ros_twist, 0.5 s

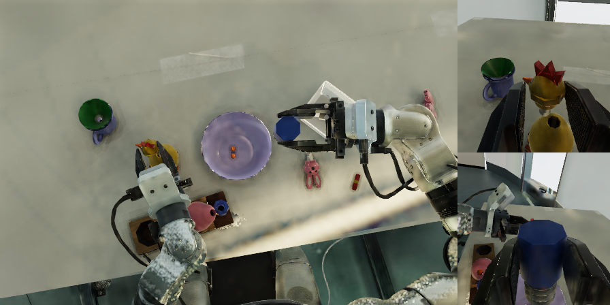R 291 -88 243, 15 99 -4, 98 -15 16, 33. L 317 117 138, 95 22 -21, 23 -97 -2, 29. Camera 146 16 822, 21 -3 -98, -16 -99 0

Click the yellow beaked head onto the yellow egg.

right_twist: {linear: {x: 0.000, y: 0.000, z: 0.000}, angular: {x: 0.00, y: 0.00, z: 0.00}}
right_gripper: {position: 0.000}
left_twist: {linear: {x: 0.000, y: -0.001, z: -0.006}, angular: {x: 0.00, y: 0.00, z: 0.04}}
left_gripper: {position: 0.000}
